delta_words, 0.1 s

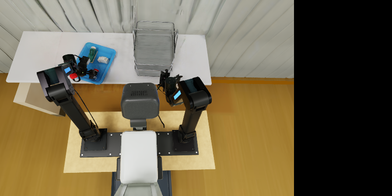R 106 851 449, -22 42 88, 2 -90 44, 30. L -390 892 473, 12 91 40, -96 1 27, 59. Camera 972, 1 95 31, 100 -1 0

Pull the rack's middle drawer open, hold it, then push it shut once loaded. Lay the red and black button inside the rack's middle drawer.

R right 1 down 1 near 1 tipaway 0 close 1 L down 1 near 1 tipaway 0 close 1
